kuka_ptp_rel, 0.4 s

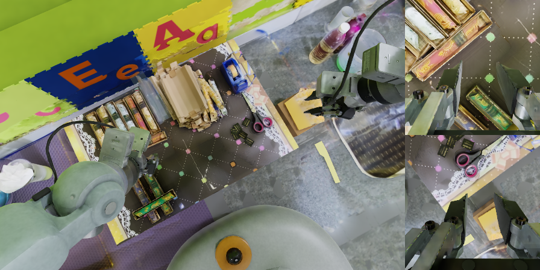R joints 100 30 -160 119 73 -23 -21, 362 -306 172, 21 27 -94, 83 -56 2, 28. L joints -42 -54 101 -108 -117 29 -26, 442 82 78, 22 -20 -95, -68 -74 0, 35. Camera 321 -17 753, 15 -7 -99, -45 -90 0

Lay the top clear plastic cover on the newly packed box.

R: GRIP(27.8)
L: PTP_REL {A1 5.65, A2 -13.45, A3 -7.18, A4 16.82, A5 -26.98, A6 -10.89, A7 -18.55}
L: GRIP(36.2)
